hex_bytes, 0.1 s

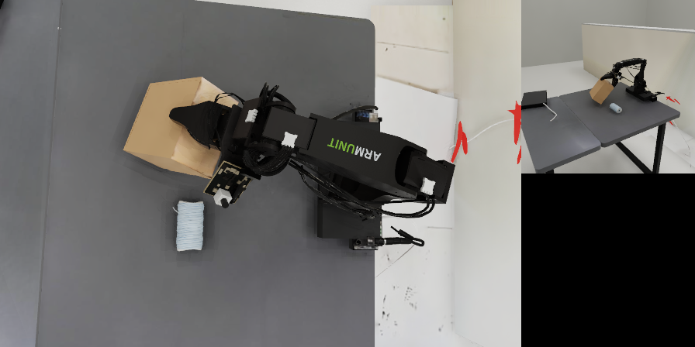R -2 324 74, -44 89 14, -85 -46 27, 49. Camera 416, 15 98 11, 99 -15 0

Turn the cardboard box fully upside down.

7FC7D28586937FC800F0A
